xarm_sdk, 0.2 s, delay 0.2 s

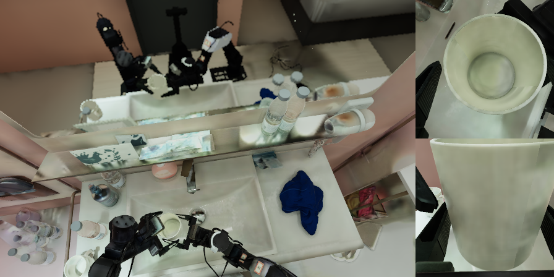R 322 140 228, 37 92 9, 93 -37 0, 78. L 317 146 271, 35 -68 -65, -88 -47 1, 100. Camera 207 24 1101, 45 -6 -89, -12 -99 0
right.set_servo_cartesian([322.0, 139.8, 228.3, -0.6, -84.6, -111.4])
right.set_gripper_position(655)
left.set_servo_cartesian([317.1, 145.7, 271.5, 179.4, -49.8, -61.5])
left.set_gripper_position(844)

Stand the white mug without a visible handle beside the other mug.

right.set_servo_cartesian([322.2, 139.7, 228.4, -0.7, -84.7, -111.3])
right.set_gripper_position(309)
left.set_servo_cartesian([321.0, 138.0, 264.3, 179.9, -50.2, -61.6])
left.set_gripper_position(814)
